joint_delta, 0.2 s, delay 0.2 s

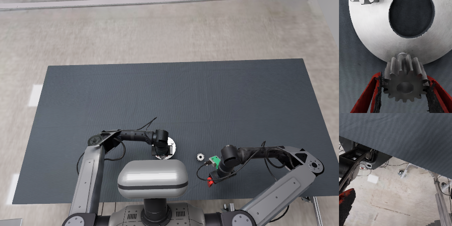R joints 30 116 -25 5 -89 71, 162 -271 182, -29 2 -96, 34 -93 -13, 97. L joints -18 174 -76 18 92 -96, 319 -3 59, -11 0 -99, -1 -100 0, 42. Camera 74 -44 1205, 40 0 -92, -3 -100 -1

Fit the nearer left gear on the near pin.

L512498499511497506483
